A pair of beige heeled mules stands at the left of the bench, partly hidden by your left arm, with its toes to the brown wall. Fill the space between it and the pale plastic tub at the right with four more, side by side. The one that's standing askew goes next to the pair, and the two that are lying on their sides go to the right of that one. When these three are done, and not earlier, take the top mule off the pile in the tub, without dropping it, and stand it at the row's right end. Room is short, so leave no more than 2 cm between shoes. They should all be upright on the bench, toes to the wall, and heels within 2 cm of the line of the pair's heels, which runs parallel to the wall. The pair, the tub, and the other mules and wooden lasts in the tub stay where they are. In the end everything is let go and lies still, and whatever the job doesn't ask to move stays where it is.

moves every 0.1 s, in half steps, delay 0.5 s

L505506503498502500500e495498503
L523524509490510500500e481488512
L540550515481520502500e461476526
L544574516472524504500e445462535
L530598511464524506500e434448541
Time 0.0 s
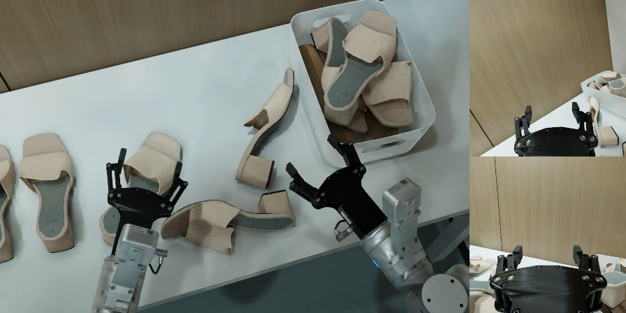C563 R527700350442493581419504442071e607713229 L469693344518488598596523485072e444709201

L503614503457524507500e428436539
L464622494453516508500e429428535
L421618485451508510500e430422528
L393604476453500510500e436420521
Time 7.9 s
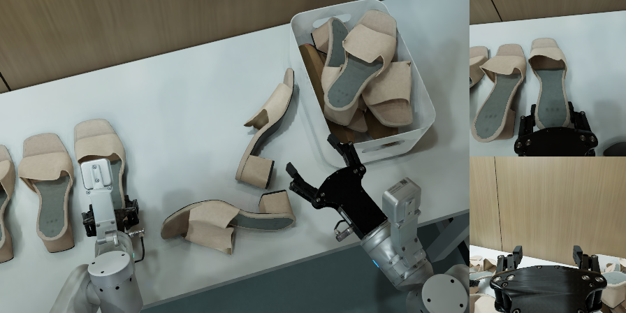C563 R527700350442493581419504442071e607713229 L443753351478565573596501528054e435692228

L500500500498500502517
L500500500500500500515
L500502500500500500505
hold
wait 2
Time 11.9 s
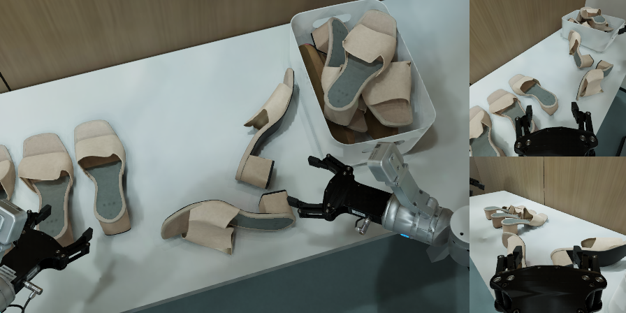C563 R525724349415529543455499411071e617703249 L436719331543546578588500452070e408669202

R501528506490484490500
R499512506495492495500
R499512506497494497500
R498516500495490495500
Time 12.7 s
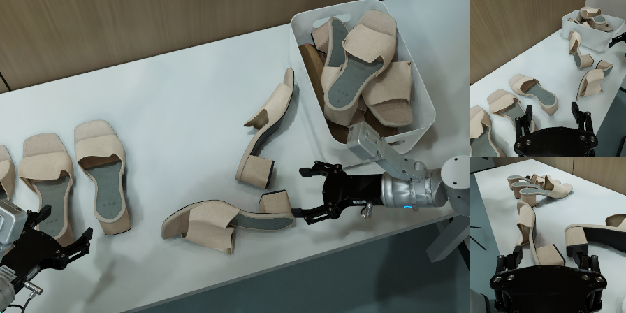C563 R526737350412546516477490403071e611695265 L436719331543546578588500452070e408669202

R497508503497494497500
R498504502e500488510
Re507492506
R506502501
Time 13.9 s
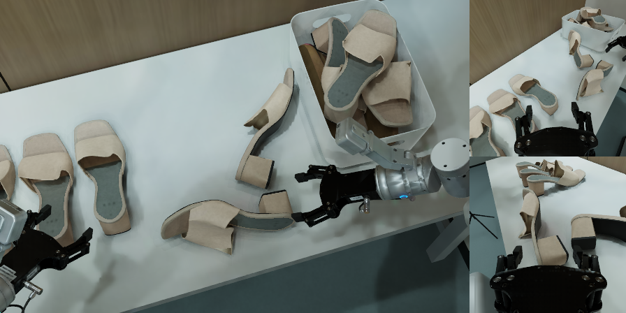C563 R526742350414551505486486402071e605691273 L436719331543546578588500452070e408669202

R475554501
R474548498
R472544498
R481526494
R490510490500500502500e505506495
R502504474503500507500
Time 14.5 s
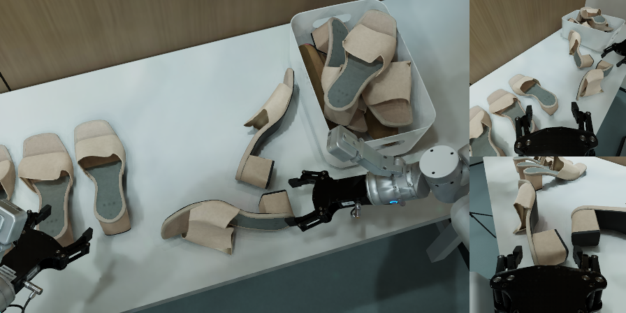C563 R523750351414551505486486402071e600691274 L436719331543546578588500452070e408669202

R510506457506498510500
R513506450504498509500
R510504457502498509500
R508502465502498509500
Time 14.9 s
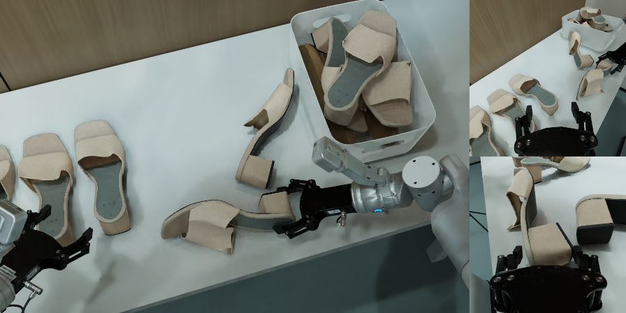C563 R519757350414550505486486402071e594692275 L436719331543546578588500452070e408669202

R505502479
R504502482502498502500
R502500484503498505500
R504500482
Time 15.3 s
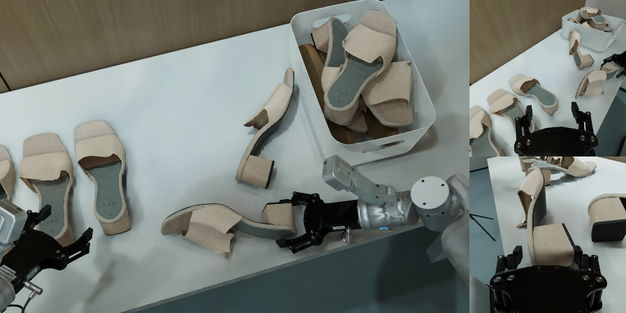C563 R520757343411545506488488401071e601696270 L436719331543546578588500452070e408669202

R503502484501500504500
R497500495
R493500505
R490498508e495492513
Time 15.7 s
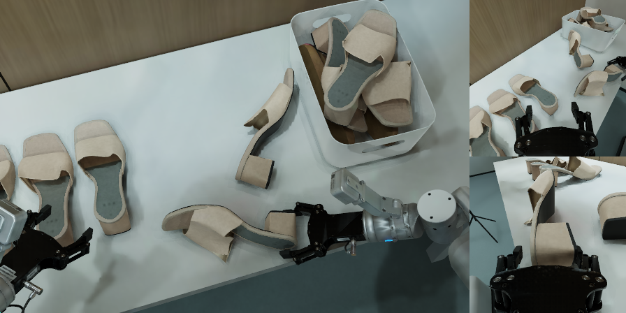C563 R521757339409541505490490401071e605698266 L436719331543546578588500452070e408669202

R493498503e500492510
hold
hold
hold
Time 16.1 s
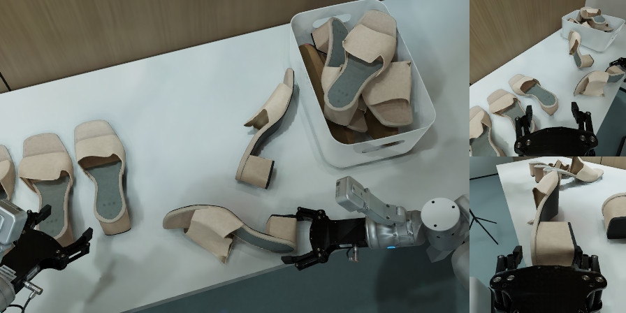C563 R521758337408539506490490401071e606699265 L436719331543546578588500452070e408669202

hold
R500500500500500500460
R500498500500500500460
R500498500500500500460
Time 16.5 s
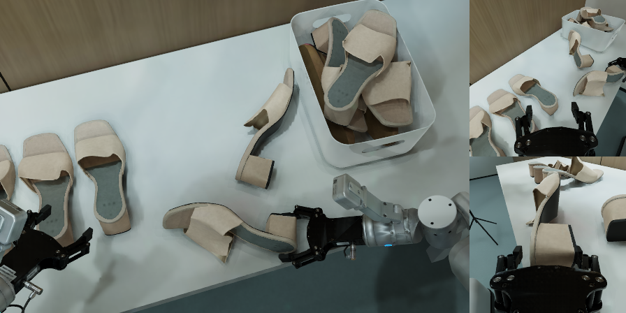C563 R520758338408539505490490401071e605698266 L436719331543546578588500452070e408669202

R500498500500500500460
R485482505489508506460
R473468510479516512460
R464468513478518518490
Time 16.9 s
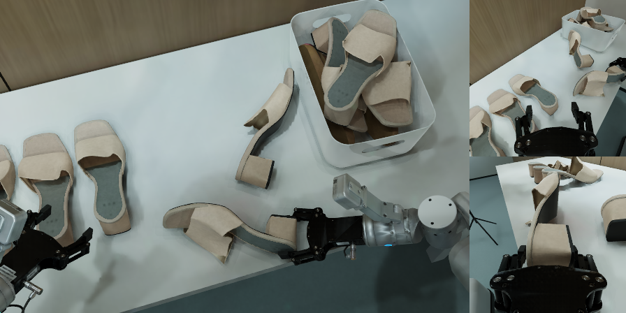C563 R521757338408539506490490401056e605698266 L436719331543546578588500452070e408669202

R461478510475518519490
R461486512473520519490
R462490512474522517490
R463492510474520517490
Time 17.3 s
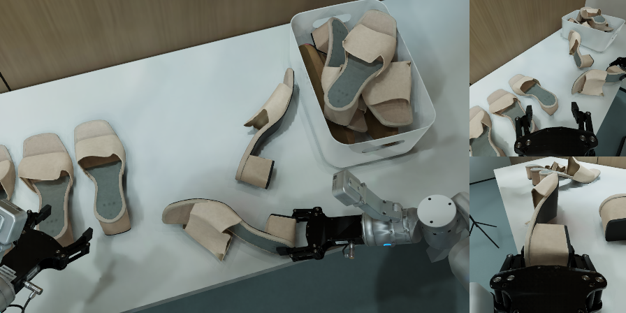C563 R519756339408538507486485402052e605698266 L436719331543546578588500452070e408669202

R461490510473520519490
R461492512473520519490
R463496510474520517490
R462496512474520517490
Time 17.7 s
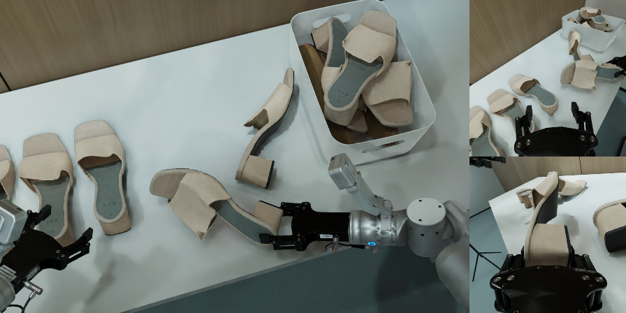C563 R512751342405528515475465410052e602701264 L436719331543546578588500452070e408669202

R461492510473520519490
R461492510473520519490
R461494510473520519490
R461492512475520519490
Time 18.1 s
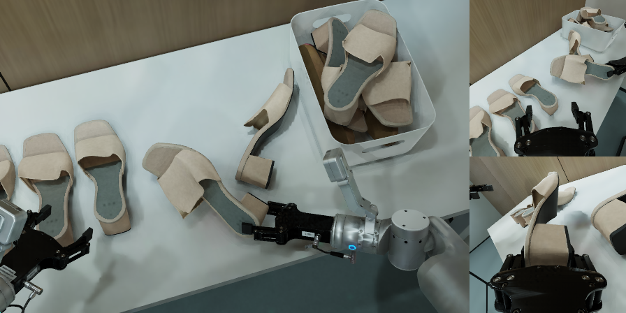C563 R505750344405520525468446422052e597704261 L436719331543546578588500452070e408669202

R461494510475520519490
R463496510473520519490
R461496510471520518490
R461496510473520519490
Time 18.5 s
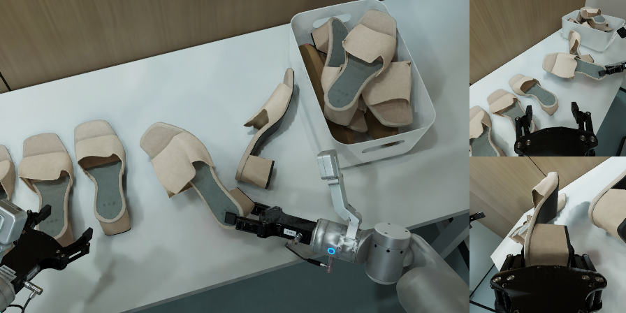C563 R498750347408515536465428440052e590707257 L436719331543546578588500452070e408669202

R461494510475520519490
R461494512473520519490
R462496512473520519490e467498493
R461494512473520519490e470496497
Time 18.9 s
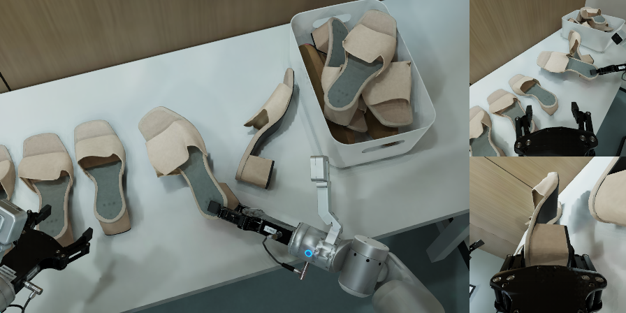C563 R491749350412512547467415460052e582710254 L436719331543546578588500452070e408669202

R461496510476518515490
R470492504487510512490
R476494505488510510490
R481496512485514511490
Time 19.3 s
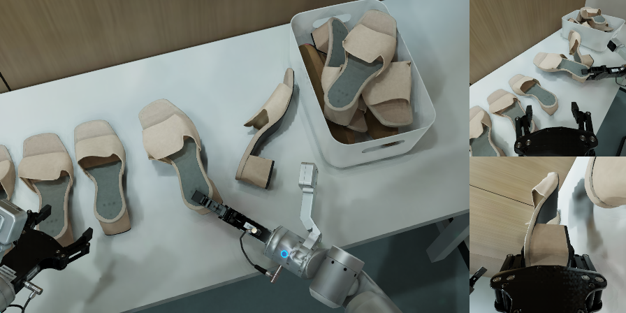C563 R484748353419511558474405482052e574710250 L436719331543546578588500452070e408669202

R474492508485512513490e486492507
R483492504490508506490e503494513
R487496501496504501490
R487494505495506505490
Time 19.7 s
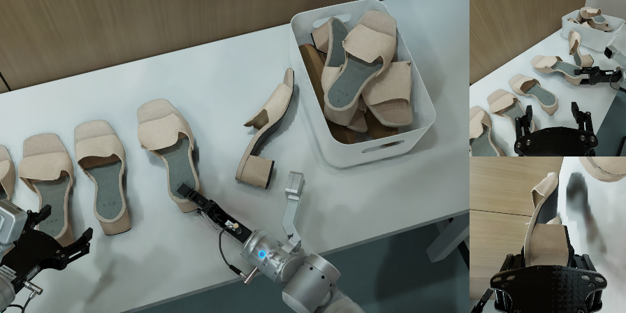C563 R479749354425513565482402499052e568710250 L436719331543546578588500452070e408669202

R482494506490508508490
R480494506490508508490
R482494506490508508490e493492513
R489494504495504505490e506494518
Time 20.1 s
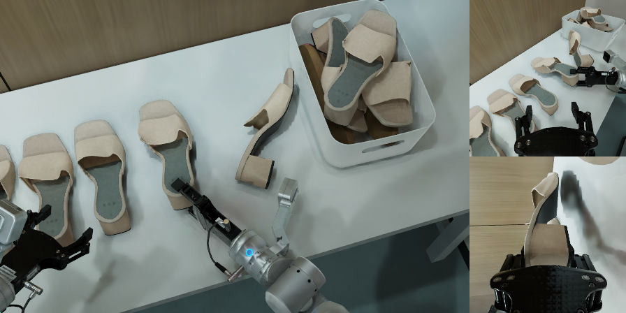C563 R475749356429515569488401509052e565709250 L436719331543546578588500452070e408669202

R494496501
hold
R500496502
R500494502
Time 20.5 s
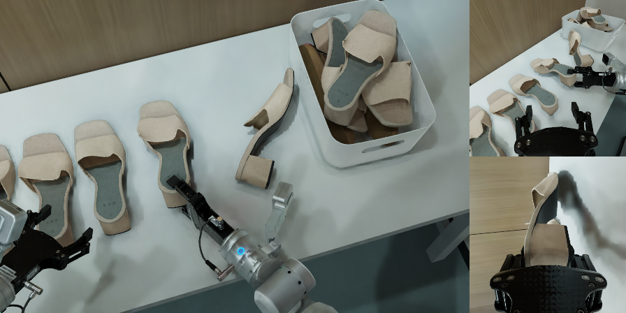C563 R473748357433516572494402517052e563708250 L436719331543546578588500452070e408669202

R500494502
R500496502
hold
hold
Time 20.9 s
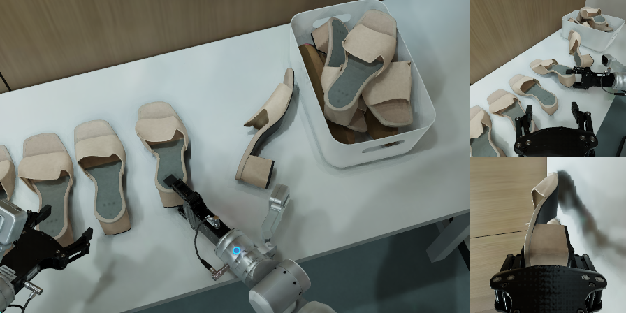C563 R472748357433517572495402518052e563707252 L436719331543546578588500452070e408669202

hold
hold
R493504494498496500490
R490504492496490501490
R488504491494488501490
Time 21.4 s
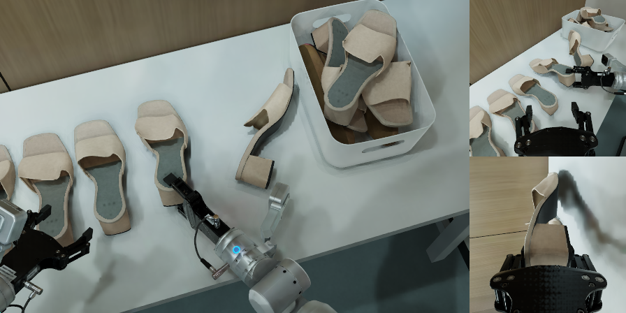C563 R472748357433516572495402518052e563707252 L436719331543546578588500452070e408669202

R493504496496492499490
R493508496e510492519
R495512497498496502490e510490521
R498512498
hold
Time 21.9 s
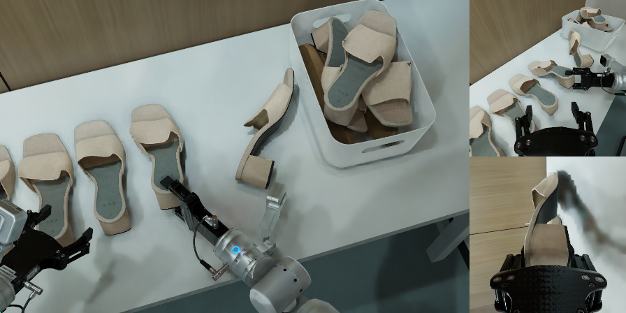C563 R470748356430518569495402519052e564707253 L436719331543546578588500452070e408669202

hold
hold
hold
R498506500485500495521
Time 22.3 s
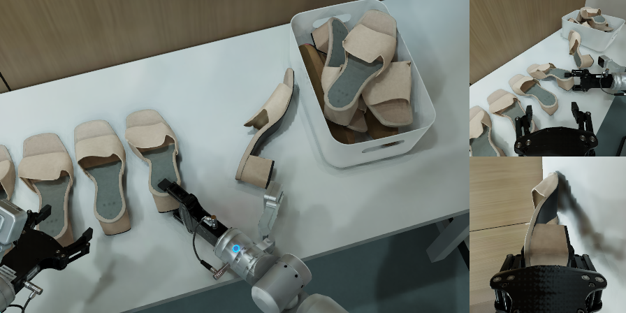C563 R469750355428519566494402521052e565705256 L436719331543546578588500452070e408669202

R498510502469500491521
R503514505463500490518
R501508506465500490505
R504500491481500494500
R506496473e534514493
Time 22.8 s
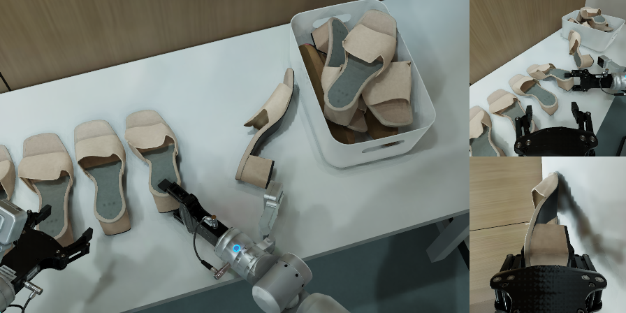C563 R469750355427520566494403523052e565705257 L436719331543546578588500452070e408669202

R513506462e546522486
R517508461
R514492456
R514484454
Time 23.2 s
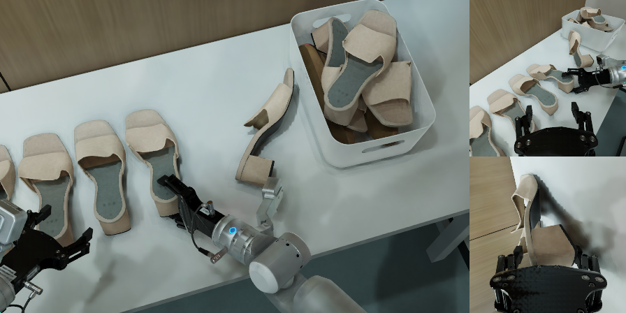C563 R469752356429540558487411545070e565705258 L436719331543546578588500452070e408669202

R513466460
R511454468e541508493
R508470483e528502504
R503494495
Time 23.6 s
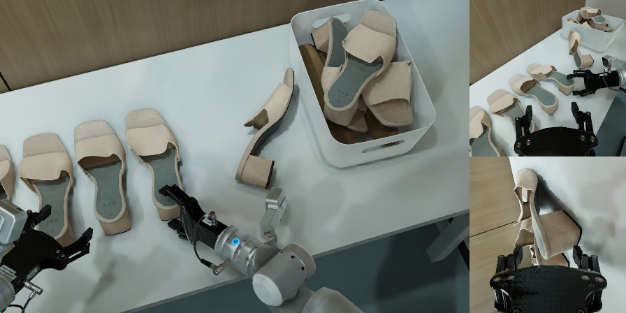C563 R471751349429540558487412545070e572708255 L436719331543546578588500452070e408669202

hold
hold
R502504498
R502504498
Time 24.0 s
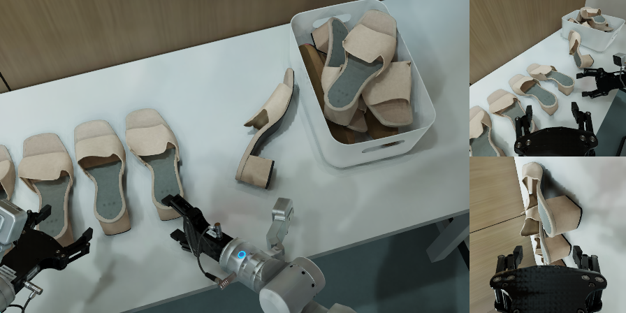C563 R473744342429541558487412546070e578711251 L436719331543546578588500452070e408669202

hold
hold
hold
hold
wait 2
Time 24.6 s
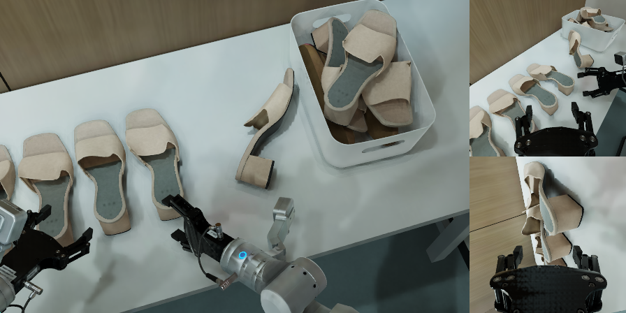C563 R473744342429541558487412546070e580711251 L436719331543546578588500452070e408669202

R513500507505500485500
R526500514510500472500
R528490521514498466500
R528490521514498466500
R528490523514498466500
R526492520514498466500
R526492520514498466500
R528492521514498466500
R528492521516498467500
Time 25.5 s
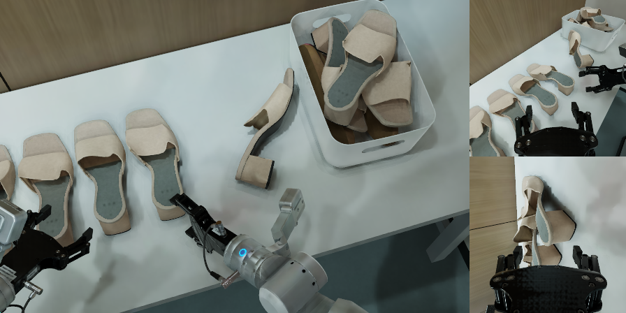C563 R478745344439551560469414540070e581709255 L436719331543546578588500452070e408669202

R528492521516498467500
R526494520514500464500e497474534
R530494521514500464500e495474534
R530492523514498464500
